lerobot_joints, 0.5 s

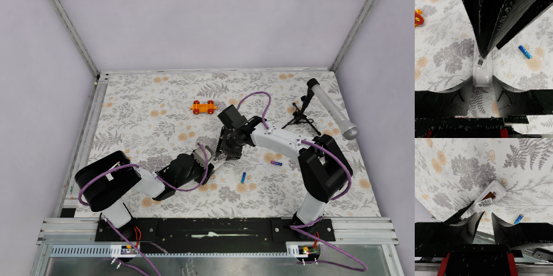R joints 40 99 67 -35 -4 54, 260 -35 67, 25 30 -92, -18 -92 -35, 38. L joints -52 95 21 48 -3 -2, 235 17 19, 59 -67 -44, -75 -66 1, 46. Camera -179 -5 954, 50 3 -86, 0 -100 -3
{"right_j1.pos": 39.6, "right_j2.pos": 99.0, "right_j3.pos": 66.8, "right_j4.pos": -35.5, "right_j5.pos": -4.2, "right_j6.pos": 53.7, "right_grip.pos": 45, "left_j1.pos": -52.0, "left_j2.pos": 95.2, "left_j3.pos": 21.2, "left_j4.pos": 47.6, "left_j5.pos": -2.7, "left_j6.pos": -2.0, "left_grip.pos": 55}

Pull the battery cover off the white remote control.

{"right_j1.pos": 39.1, "right_j2.pos": 103.8, "right_j3.pos": 72.9, "right_j4.pos": -44.4, "right_j5.pos": 1.6, "right_j6.pos": 80.0, "right_grip.pos": 45, "left_j1.pos": -52.2, "left_j2.pos": 96.2, "left_j3.pos": 20.0, "left_j4.pos": 44.3, "left_j5.pos": -2.7, "left_j6.pos": -2.2, "left_grip.pos": 1}
